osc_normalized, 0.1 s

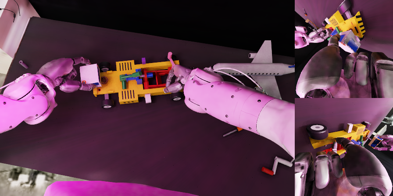R 503 -21 55, -22 42 -88, -91 24 34, 4, tips -41 -90 193, -41 -100 192, -26 -78 97, -6 -81 91, 13 -87 80. L 471 236 121, 16 -51 -85, 90 43 -9, 63, tips -57 63 195, -59 140 196, -28 80 95, -8 83 91, 11 89 80. Camera 220 2 802, 30 5 -95, 16 -99 0

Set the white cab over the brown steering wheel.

[0.000, 0.000, 0.000, 0.000, 0.000, 0.000, 0.91, 0.000, 0.000, 0.000, 0.000, 0.000, 0.000, 0.000, 0.000, 0.000, 0.000, 0.000, 0.000, 0.000, 0.000, 0.000, 0.024, -0.055, -0.036, 0.007, 0.002, -0.032, 0.57, 0.000, 0.000, 0.000, 0.000, 0.000, 0.000, 0.000, 0.000, 0.000, 0.000, 0.000, 0.000, 0.000, 0.000, 0.000]
